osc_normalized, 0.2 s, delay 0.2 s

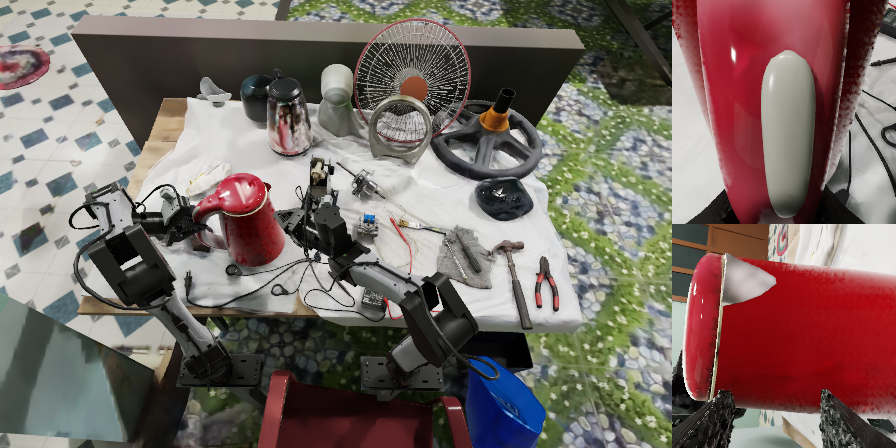R 326 86 223, 57 78 -26, 2 -34 -94, 44. L 330 302 190, 36 -79 -49, -91 -42 0, 27. Camera -183 -42 996, 54 -1 -84, 1 -100 2

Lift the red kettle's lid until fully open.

[0.055, 0.127, 0.003, 0.001, 0.005, -0.004, 0.09, 0.000, -0.005, -0.001, 0.003, -0.004, -0.008, 1.00]
